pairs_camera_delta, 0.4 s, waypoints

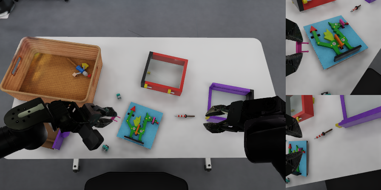R 228 89 741, -47 18 86, -35 86 -37, 31. L -122 92 831, 48 12 87, -63 74 24, 25. Camera 872, 2 -39 -92

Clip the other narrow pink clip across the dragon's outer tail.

R: rotation rx=+0.0 ry=+0.0 rz=+0.0 grip=-1 | L: position x=+26 y=-9 z=+3 rotation rx=+11.7 ry=-5.5 rz=+22.0 grip=-25
